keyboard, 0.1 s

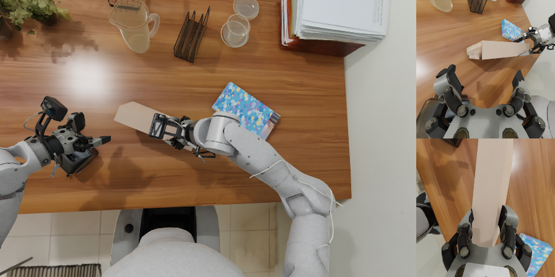R -2 770 87, -55 83 10, 24 4 97, 59. L -218 726 92, 69 53 49, 72 -47 -51, 111. Camera 921, 16 98 9, 99 -16 0

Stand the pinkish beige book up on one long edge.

R> a1 r3 x42 L> x1
